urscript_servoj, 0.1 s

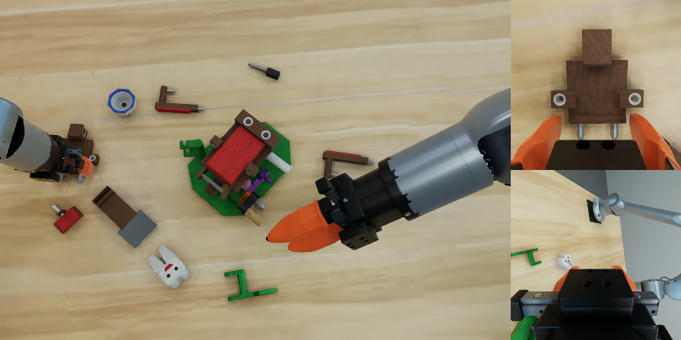R joints 32 101 -75 39 57 -133, 209 -38 261, -25 84 -49, 16 53 83, 39. L joints -15 120 -78 43 1 -7, 395 302 24, 10 -2 -99, -15 -99 0, 64. Camera 138 1 756, 30 -2 -95, -8 -100 0
servoj([0.5529, 1.7578, -1.3136, 0.6865, 0.9986, -2.3272]) # right
rq_move(144) # right
servoj([-0.2574, 2.0857, -1.3691, 0.7421, 0.0154, -0.1232]) # left
rq_move(74) # left

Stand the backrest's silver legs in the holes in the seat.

servoj([-0.2595, 2.0960, -1.3596, 0.7241, 0.0155, -0.1253]) # left
rq_move(76) # left
